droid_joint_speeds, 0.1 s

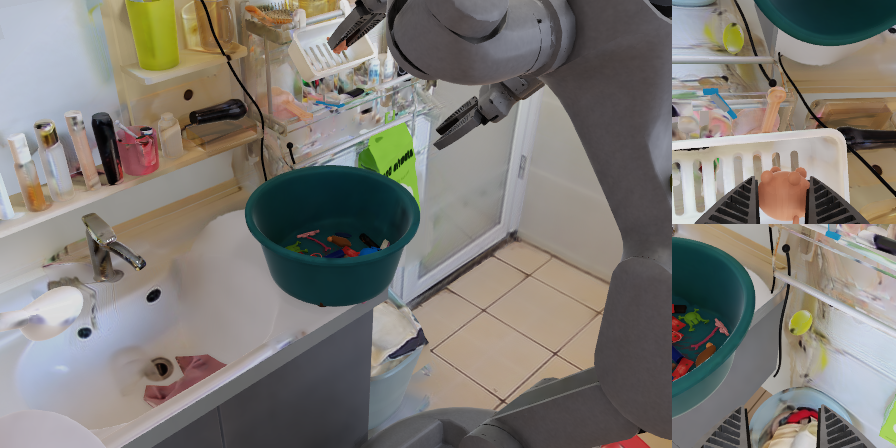R joints -78 -42 24 -148 19 -68 40, 435 -228 230, 56 39 -73, 64 -76 8, 50. L joints -79 -17 125 -79 -9 6 -73, 601 -80 424, 62 30 -72, -21 95 21, 34. Base. Camera -429 743 876, 65 -51 -57, -62 -79 0

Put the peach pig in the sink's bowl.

[0.00, 0.00, 0.00, 0.00, 0.00, 0.00, 0.00, 0.58, 0.00, 0.00, 0.00, 0.00, -0.01, 0.00, -0.01, 0.76, 0.000, 0.000, 0.00]
